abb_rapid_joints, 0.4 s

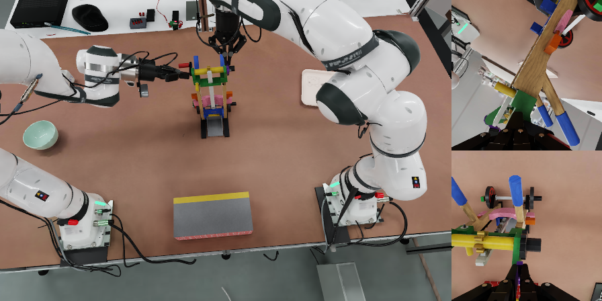R joints -95 -29 122 -80 35 82 28, 406 -69 351, -29 4 -96, 2 -100 -5, 7. L joints -31 -1 -1 -138 -101 128 -75, 412 86 285, 4 -94 -35, 86 21 -47, 0. Camera -264 -18 1050, 42 -2 -91, -8 -100 -1
T_ROB_R: MoveAbsJ [-95.3,-29.2,122.2,-79.7,35.1,82.4,27.7], vmax, fine, tool0;
T_ROB_R: g_MoveTo 7.3;
T_ROB_L: MoveAbsJ [-31.3,-0.7,-1.2,-138.4,-101.3,127.6,-74.9], vmax, fine, tool0;
T_ROB_L: g_MoveTo 0.0;

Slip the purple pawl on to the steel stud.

T_ROB_R: MoveAbsJ [-104.2,-36.8,125.9,-69.3,38.9,73.4,26.5], vmax, fine, tool0;
T_ROB_R: g_MoveTo 0.0;
